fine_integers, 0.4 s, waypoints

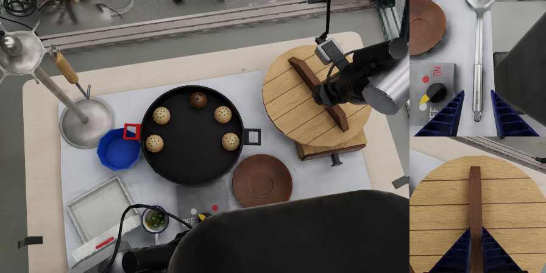R 436 -305 146, 38 17 -91, 39 -92 0, 18. L 98 16 83, 0 -58 -81, -100 0 0, 45. Camera 140 26 967, 26 -4 -96, -16 -99 0
43623,-30512,14583,-29241,-5932,-6421,1792,9769,1628,8291,18688,-18616,5936,4503

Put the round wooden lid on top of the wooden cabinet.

44109,-32419,14050,-29429,-5419,-6485,0,9647,1175,7996,18410,-18900,5940,4532
